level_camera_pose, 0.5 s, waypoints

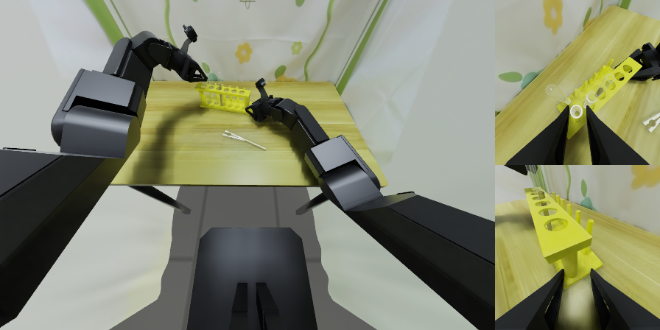R 16 401 516, -67 42 61, 68 1 74, 41. L -171 298 562, 59 69 42, 59 0 -81, 26. Base. Camera 426, 0 87 49, 100 -1 0
R504600379433542561568501574041 L457575390559569542559500419026 B500500500

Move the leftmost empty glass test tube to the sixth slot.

R501597378431539561566500575042 L457574390559569542559500419027
